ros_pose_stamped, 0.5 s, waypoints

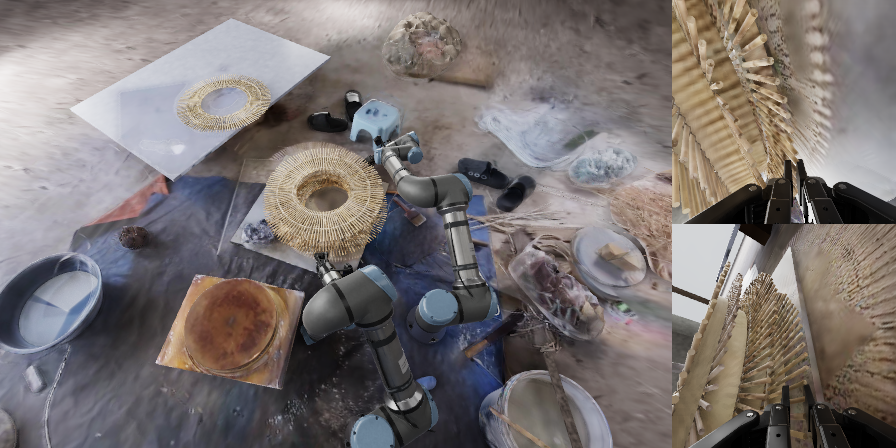R 632 -757 50, 60 69 -40, 8 -55 -83, 16. L 513 -220 52, 77 -47 -43, -15 52 -84, 8. Camera 73 271 1284, 31 -46 -83, -83 -55 -1
right_pose: {position: {x: 0.6325, y: -0.7568, z: 0.0503}, orientation: {x: -0.828, y: 0.118, z: -0.298, w: 0.460}}
right_gripper: {position: 0.0157}
left_pose: {position: {x: 0.5135, y: -0.2201, z: 0.0523}, orientation: {x: -0.266, y: 0.803, z: -0.409, w: 0.343}}
left_gripper: {position: 0.0077}

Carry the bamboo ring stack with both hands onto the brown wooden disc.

right_pose: {position: {x: 0.6323, y: -0.7566, z: 0.0713}, orientation: {x: -0.830, y: 0.118, z: -0.295, w: 0.457}}
right_gripper: {position: 0.0000}
left_pose: {position: {x: 0.5134, y: -0.2199, z: 0.0734}, orientation: {x: -0.266, y: 0.803, z: -0.408, w: 0.343}}
left_gripper: {position: 0.0001}
